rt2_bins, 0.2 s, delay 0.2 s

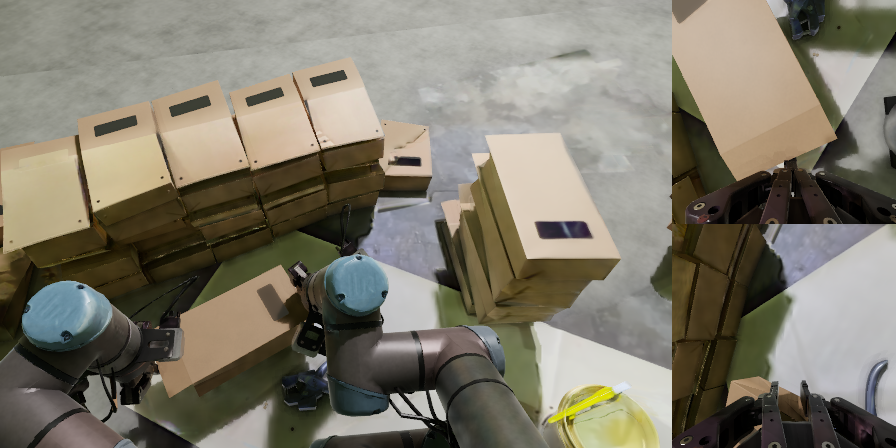R 331 -61 111, 42 19 -89, -75 -47 -46, 30. L 246 220 122, 12 4 -99, -98 13 -12, 1. Camera -46 -39 871, 57 -12 -81, -20 -98 0

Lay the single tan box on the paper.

0 136 124 124 128 127 133 168 131 122 123 127 126 132 254
